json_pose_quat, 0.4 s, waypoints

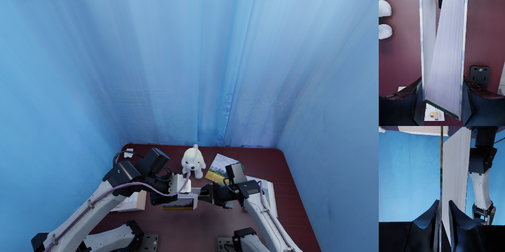R 143 -33 192, 1 82 -57, -100 -4 -8, 13. L 123 75 242, 9 -54 -84, -100 -5 -8, 41. Camera -115 -22 881, 69 4 -72, 5 -100 -1
{"right": {"position": [0.143, -0.033, 0.192], "rotation": [0.344, -0.652, 0.601, 0.308], "gripper": 0.013}, "left": {"position": [0.123, 0.075, 0.242], "rotation": [0.169, 0.686, -0.669, 0.230], "gripper": 0.041}}

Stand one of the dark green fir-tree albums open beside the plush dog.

{"right": {"position": [0.148, -0.028, 0.177], "rotation": [0.336, -0.646, 0.618, 0.295]}, "left": {"position": [0.123, 0.075, 0.244], "rotation": [0.170, 0.684, -0.669, 0.234], "gripper": 0.000}}
